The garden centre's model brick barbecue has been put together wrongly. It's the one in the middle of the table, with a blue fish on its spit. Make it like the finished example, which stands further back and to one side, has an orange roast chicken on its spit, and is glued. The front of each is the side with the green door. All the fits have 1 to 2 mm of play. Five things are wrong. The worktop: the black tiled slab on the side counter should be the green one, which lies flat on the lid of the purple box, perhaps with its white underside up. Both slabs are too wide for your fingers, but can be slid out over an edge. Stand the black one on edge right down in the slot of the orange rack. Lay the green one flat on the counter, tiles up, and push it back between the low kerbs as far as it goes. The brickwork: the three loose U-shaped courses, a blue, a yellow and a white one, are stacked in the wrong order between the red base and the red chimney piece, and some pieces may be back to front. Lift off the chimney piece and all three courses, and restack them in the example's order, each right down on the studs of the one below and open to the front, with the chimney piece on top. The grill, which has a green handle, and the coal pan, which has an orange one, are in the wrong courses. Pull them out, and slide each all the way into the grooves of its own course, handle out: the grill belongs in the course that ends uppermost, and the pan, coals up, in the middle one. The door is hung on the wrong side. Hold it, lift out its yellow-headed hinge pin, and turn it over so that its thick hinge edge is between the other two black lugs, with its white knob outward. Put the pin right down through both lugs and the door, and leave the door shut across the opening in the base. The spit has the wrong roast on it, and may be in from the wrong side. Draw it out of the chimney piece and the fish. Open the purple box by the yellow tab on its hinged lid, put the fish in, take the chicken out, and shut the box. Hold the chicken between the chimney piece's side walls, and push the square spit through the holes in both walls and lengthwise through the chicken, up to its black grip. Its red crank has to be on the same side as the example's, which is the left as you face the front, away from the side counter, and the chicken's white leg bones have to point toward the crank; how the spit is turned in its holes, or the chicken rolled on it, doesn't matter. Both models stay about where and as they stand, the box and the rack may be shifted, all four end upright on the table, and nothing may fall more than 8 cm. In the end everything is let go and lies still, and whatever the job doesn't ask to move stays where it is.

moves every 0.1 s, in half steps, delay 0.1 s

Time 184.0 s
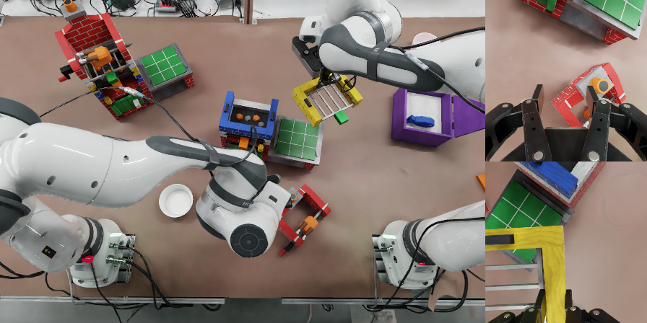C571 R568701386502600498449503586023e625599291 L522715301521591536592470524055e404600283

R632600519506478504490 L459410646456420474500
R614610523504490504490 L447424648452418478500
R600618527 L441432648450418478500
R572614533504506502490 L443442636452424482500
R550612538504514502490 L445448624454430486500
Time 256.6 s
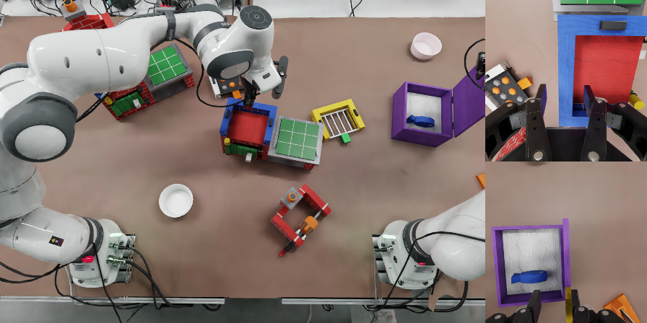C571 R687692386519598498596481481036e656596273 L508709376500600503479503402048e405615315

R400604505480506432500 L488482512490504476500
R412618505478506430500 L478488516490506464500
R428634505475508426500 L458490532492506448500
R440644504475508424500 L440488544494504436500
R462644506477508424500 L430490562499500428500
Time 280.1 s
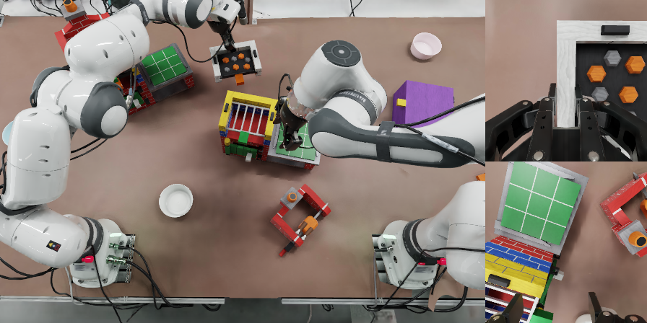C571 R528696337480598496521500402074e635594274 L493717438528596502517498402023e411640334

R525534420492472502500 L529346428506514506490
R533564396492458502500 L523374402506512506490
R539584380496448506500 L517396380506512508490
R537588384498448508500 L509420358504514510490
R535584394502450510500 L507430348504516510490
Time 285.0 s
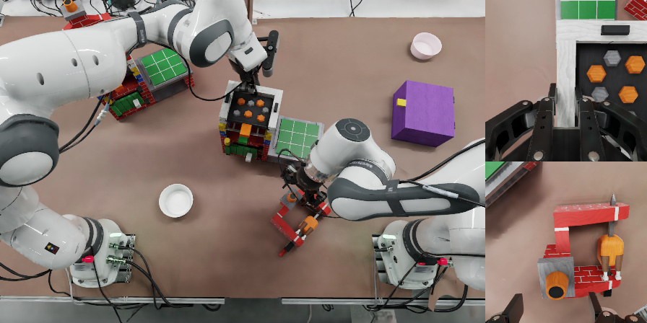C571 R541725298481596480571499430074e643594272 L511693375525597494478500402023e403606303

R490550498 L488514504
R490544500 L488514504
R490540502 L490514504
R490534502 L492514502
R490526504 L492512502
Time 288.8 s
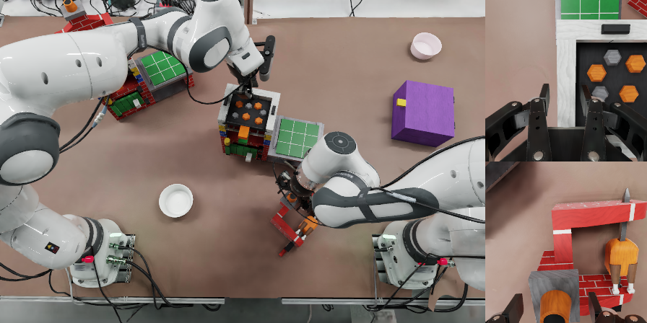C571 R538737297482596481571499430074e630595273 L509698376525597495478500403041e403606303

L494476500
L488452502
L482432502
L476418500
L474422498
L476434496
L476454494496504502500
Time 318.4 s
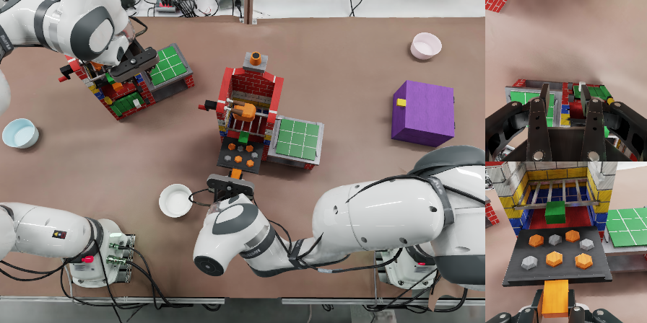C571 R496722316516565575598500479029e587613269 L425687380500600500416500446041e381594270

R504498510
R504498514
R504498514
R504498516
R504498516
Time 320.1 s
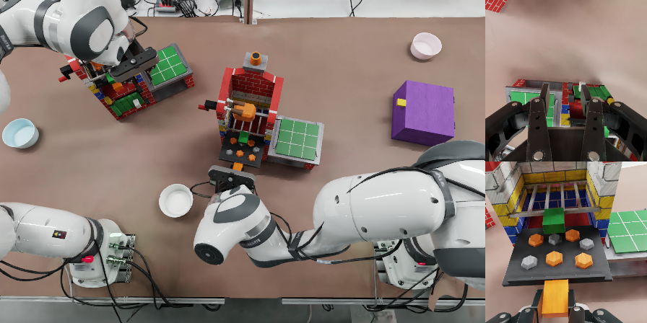C571 R497722321517566573597500477029e588613271 L425687380500600500416500446041e381594270

R504500508
R502498506
hold
hold
R498496498
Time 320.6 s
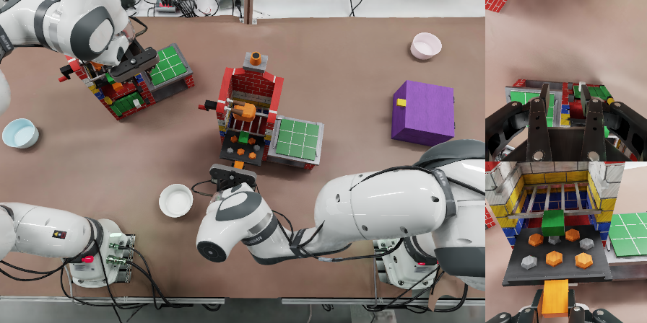C571 R498723322517565574598499479029e588612271 L425687380500600500416500446041e381594270

R498496498
R498496498
R498496498
R498496498
hold
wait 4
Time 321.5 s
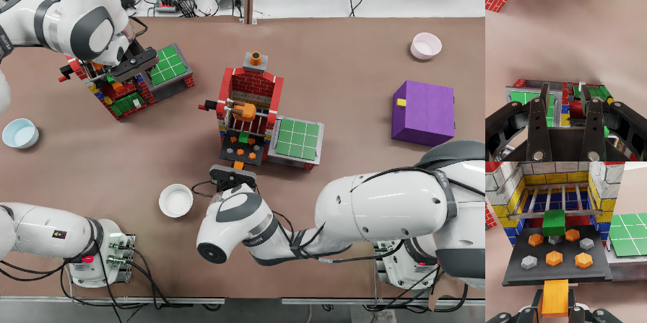C571 R498722322516565574598500479029e588612271 L425687380500600500416500446041e381594270

R502500518
R506500534
R510500550
R512502558
R512504560
R512506560
R512506556494496500490
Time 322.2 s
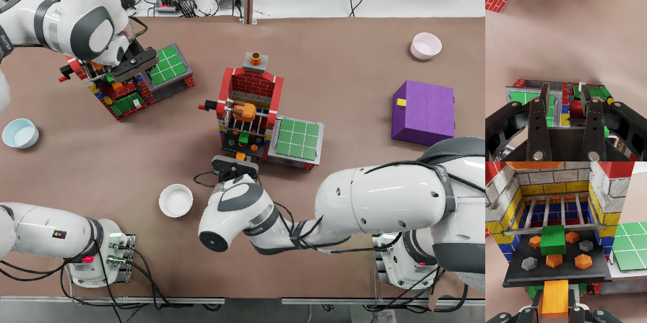C571 R499722330517563576597500477029e589612272 L425687380500600500416500446041e381594270

R512506550494496498490
R510506538494496498490
R506506532494496498490
R506506526494496500490
R506506524494496500490
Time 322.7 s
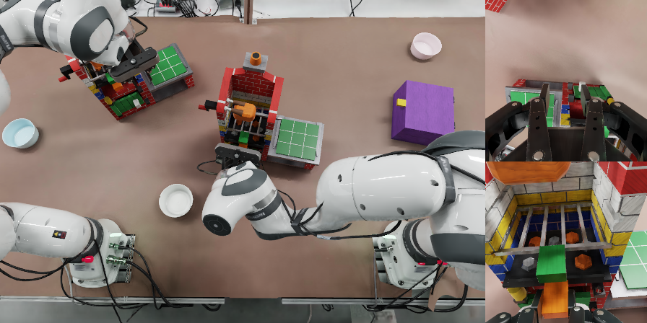C571 R501722339518563575597500477029e589612275 L425687380500600500416500446041e381594270

R504506518494496500490
R504506520496496500490
R504506522496496500490
R504506522
R504506522494496500490
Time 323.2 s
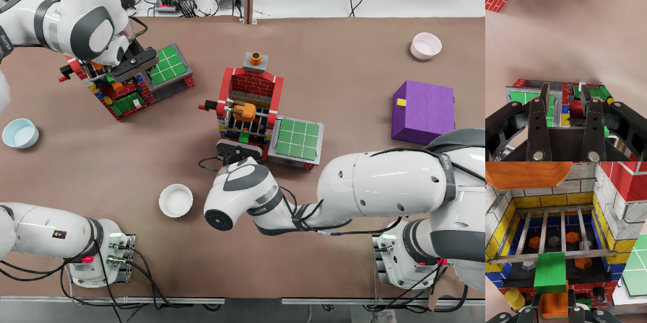C571 R502722341517563576597500477029e590612275 L425687380500600500416500446041e381594270

R502506516494496498490
R502506510494496498490
R500506508494496500490
R500506506
R500506504
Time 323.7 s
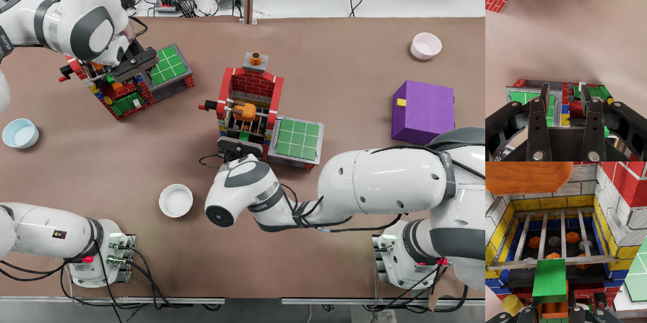C571 R502722343517563575597500477029e590612276 L425687380500600500416500446041e381594270

R500506504
R500506504
R500506502
R500506500
R498504500
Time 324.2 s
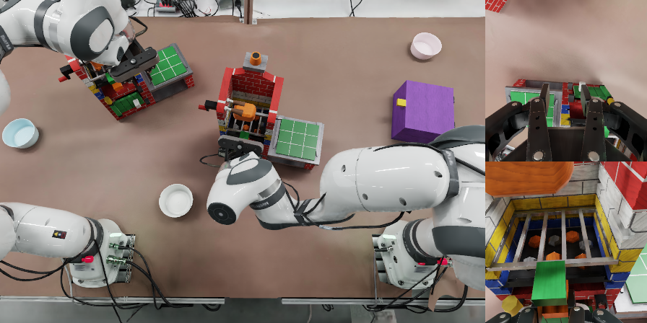C571 R503722343516565575598500479029e591611276 L425687380500600500416500446041e381594270

R498504500
R498504502
hold
hold
hold
hold
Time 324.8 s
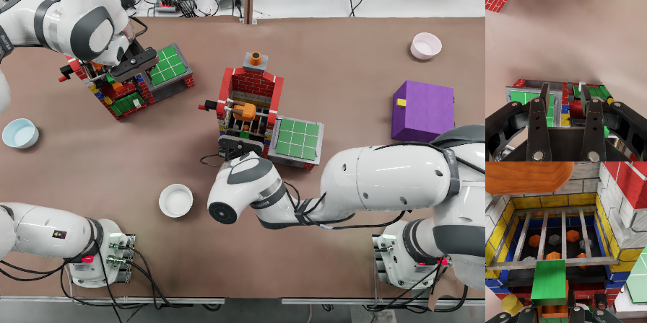C571 R503722343516565574598500479029e591611277 L425687380500600500416500446041e381594270

R498502502500502498530
R498502502500502498529
R498502500500502498529
R498502500502502500523
R494502494502502500510
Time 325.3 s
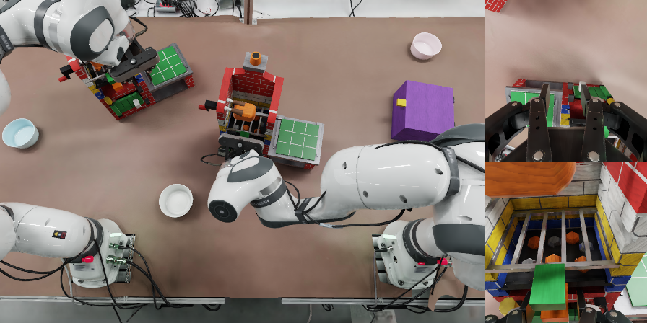C571 R503722344516565574598499480053e591611277 L425687380500600500416500446041e381594270

R492502490
R492502490
R494502492
R498502494
hold
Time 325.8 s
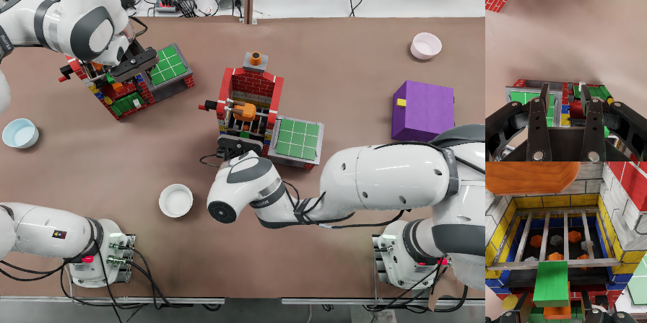C571 R502722344516565574598499480058e591611277 L425687380500600500416500446041e381594270

hold
hold
R500486486
R496474472
R494466460
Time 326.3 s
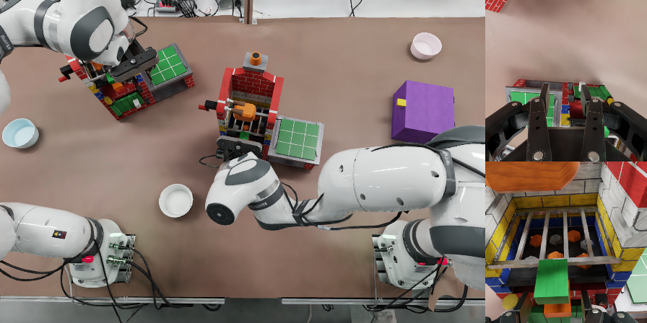C571 R502722343517564575598499479058e590612276 L425687380500600500416500446041e381594270

R494460454
R498462460
R502464466
R506468470496500504500
R508472468494500506500
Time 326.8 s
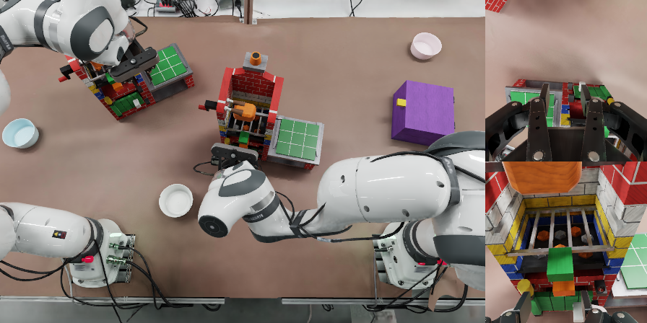C571 R499718336517564575598499478058e590611274 L425687380500600500416500446041e381594270

R510462466492498508500
R512450464494498508500
R514438472496498504500
R520432482
R522438492498498496500
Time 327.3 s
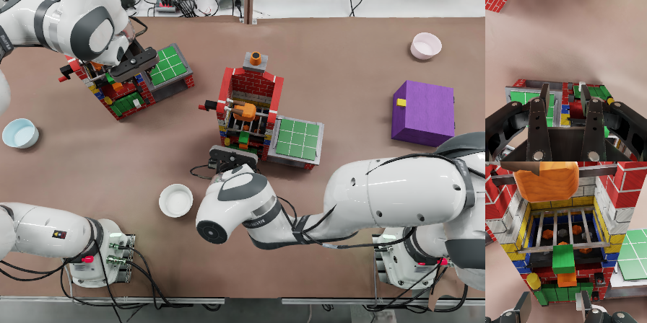C571 R497712331515566574597503478058e593609273 L425687380500600500416500446041e381594270

R522446498500496494500
R518458500500496494500
R516466500498496494500
R514472500498496494500
R512476500498496496500
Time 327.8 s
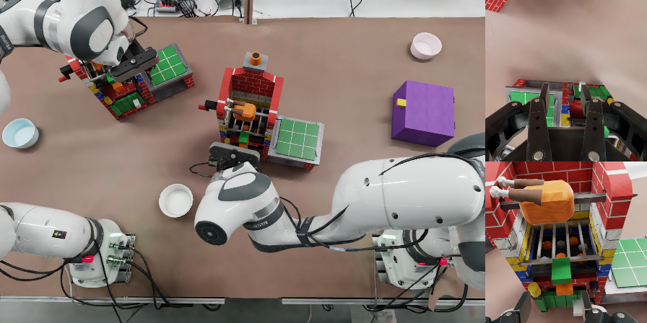C571 R499705331517565575597501477058e595607272 L425687380500600500416500446041e381594270

R514486512
R516496522498496496500
R520506534498496496500
R520516542498496496500
R518524544498494498500
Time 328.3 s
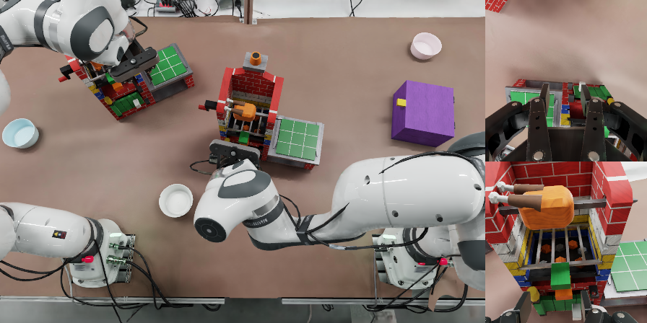C571 R500705333518564574597500476058e595607272 L425687380500600500416500446041e381594270

R514528540498492498500
R510528538498492498500
R508526536500490498500
R504522534500490500500
R502520534500490500500
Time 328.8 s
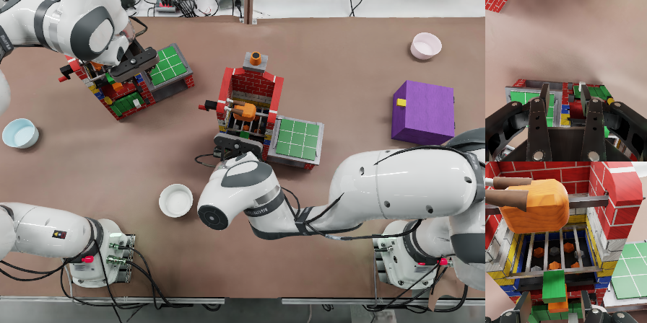C571 R502710339520565573597499475058e594608274 L425687380500600500416500446041e381594270

R502516530500490500500
R502512528502490500500
R502508522502490500500
R500504518502490500500
R500502514502490500500
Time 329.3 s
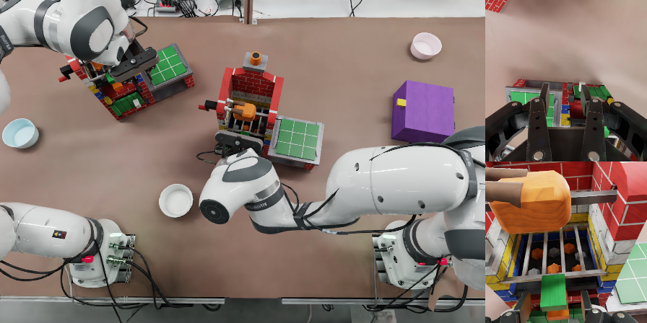C571 R503712341520565573597499475058e594609275 L425687380500600500416500446041e381594270

R500500514502490500500
R500500514502490500500
R500500514502490500500
R502502512500492500500
R504500508500494500500
R504496502
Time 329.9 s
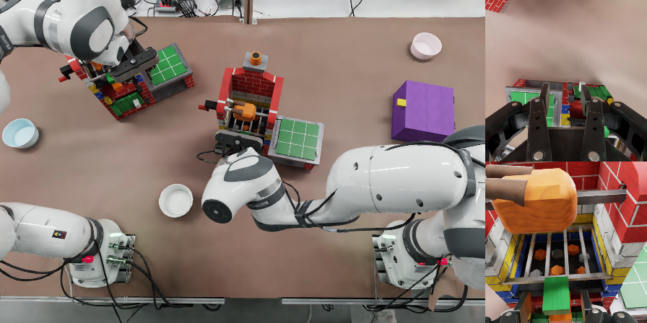C571 R502713343518565574597499478058e594609275 L425687380500600500416500446041e381594270

R504492498
R504490496
R504490496
R504492496
R504496496
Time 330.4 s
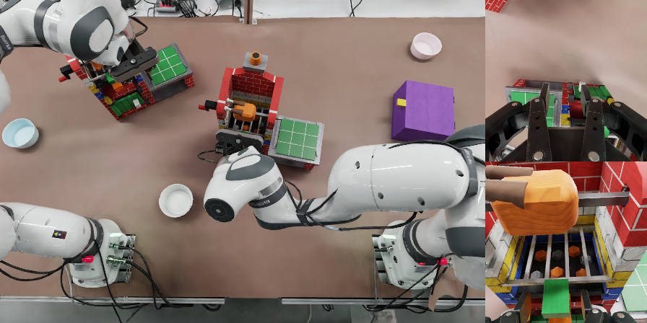C571 R502713344517565574598499479058e594608276 L425687380500600500416500446041e381594270

hold
hold
hold
hold
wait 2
R498500500500500500460
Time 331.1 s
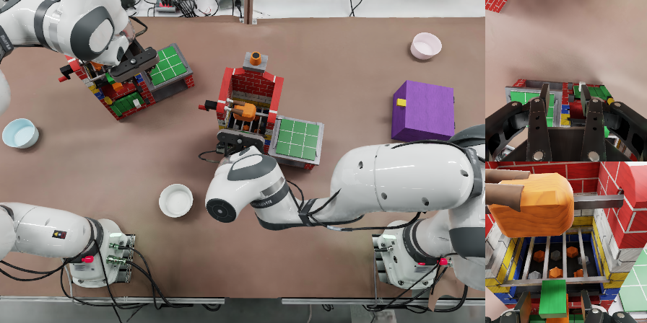C571 R503712343516565574598499479058e595608275 L425687380500600500416500446041e381594270

R498500500500500500460
R498500500500500500460
R498500500500500500460
R500500502500502500471
R500500502500502500472
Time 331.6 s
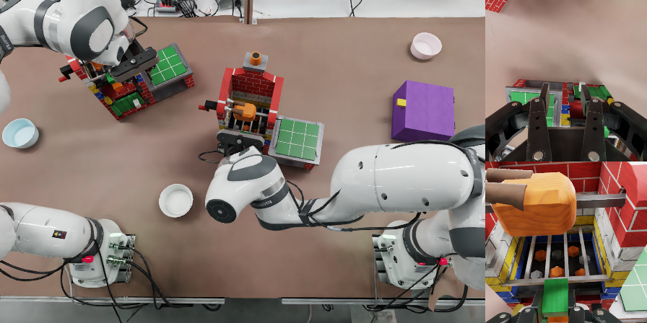C571 R503712343516565574598499480029e595608275 L425687380500600500416500446041e381594270

R500500502500502500472
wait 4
R498500492
R496500482
R494500464
R490500446
R485500426
R481500414
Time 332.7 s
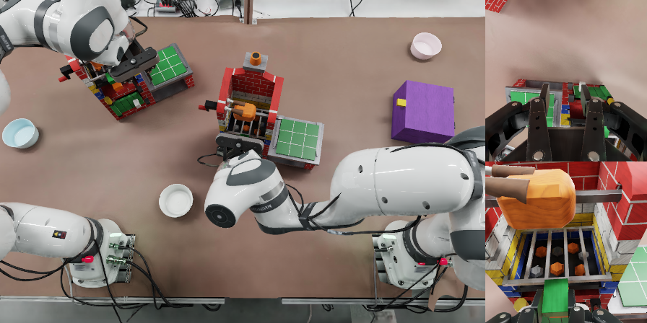C571 R502712338516564575598499481029e595608274 L425687380500600500416500446041e381594270

R481500410
R479500412
R479500416
R479502418
R479502428
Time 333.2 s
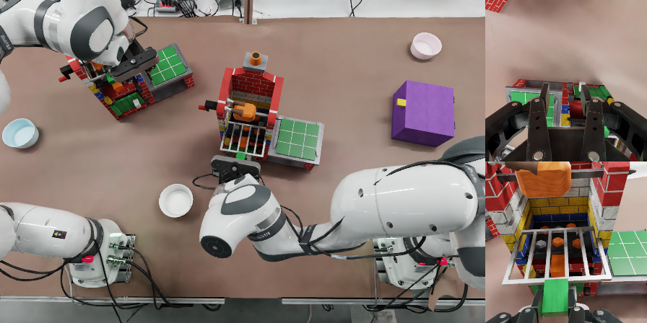C571 R499711322515564575598499481029e594608270 L425687380500600500416500446041e381594270

R482504434
R484492450
R486482464
R490470480
R494462490
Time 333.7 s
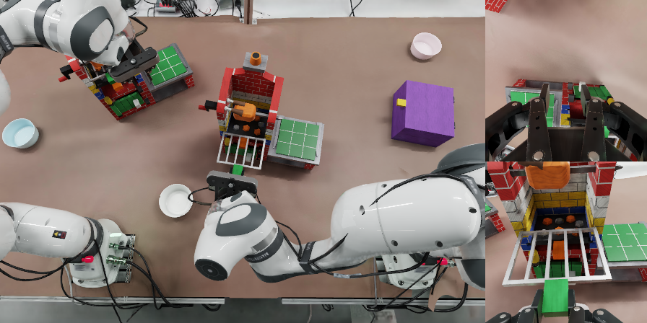C571 R497709314515564575598500481029e594608268 L425687380500600500416500446041e381594270

R496464494
R500466496
R504470494
R506474494
R506482492
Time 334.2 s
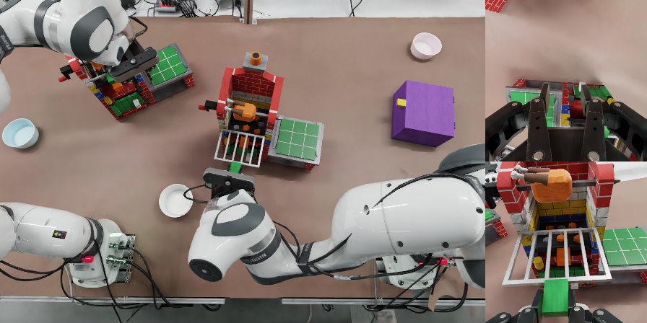C571 R496704315515563576598501480029e594608267 L425687380500600500416500446041e381594270

R506488492
R506492492
R506492492
R506492492
R504492494
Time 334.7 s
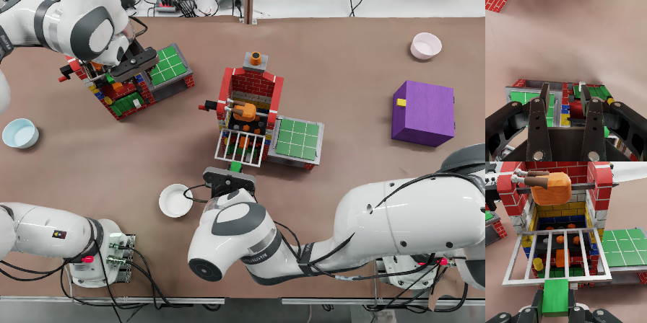C571 R496703315516564575598500479029e595607267 L425687380500600500416500446041e381594270

R502494496
R502498496
hold
hold
hold
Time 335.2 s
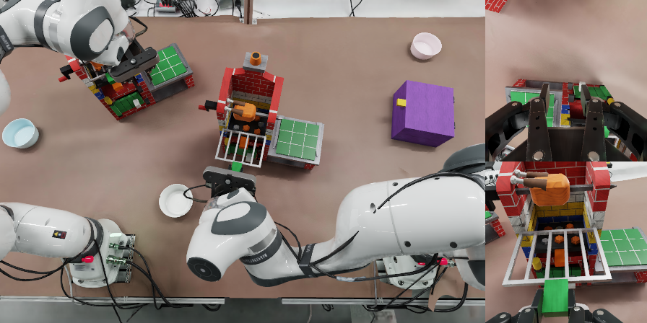C571 R496702314516565574598499479029e595607267 L425687380500600500416500446041e381594270

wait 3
R500500504502500500490
R500498508504500500490
R500498510
R500496510506498500490
R498496510506498500490
R498496510506498500490
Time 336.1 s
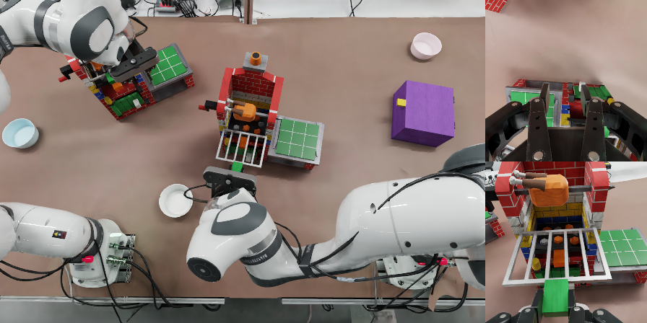C571 R497702314517565574598499479029e595607267 L425687380500600500416500446041e381594270

R496498510
R496498510
R496498508
R496498508
R496498508
R496498508
R498500506
R498502504
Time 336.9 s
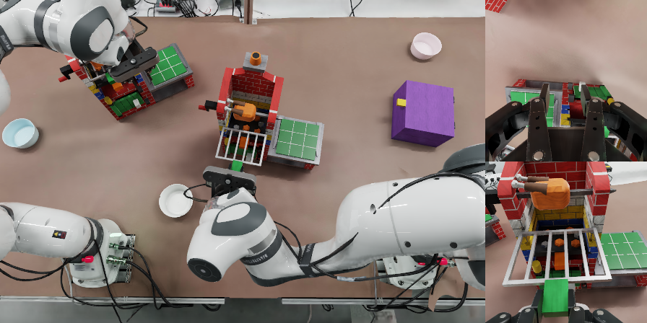C571 R497701315517563576598499480029e595607267 L425687380500600500416500446041e381594270

hold
hold
hold
hold
R498504502
R498506504
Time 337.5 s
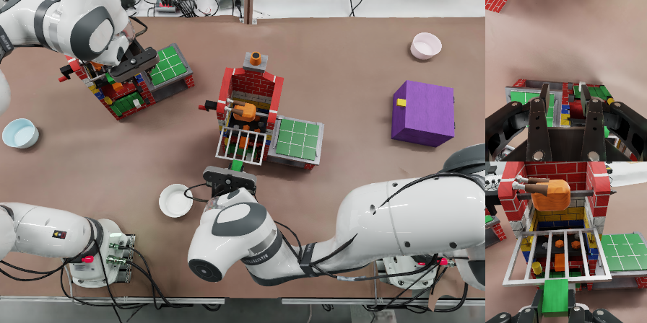C571 R497701315517563576598499480029e595607267 L425687380500600500416500446041e381594270

R498506506
R498504506
R498504508
R498502508
R498502510
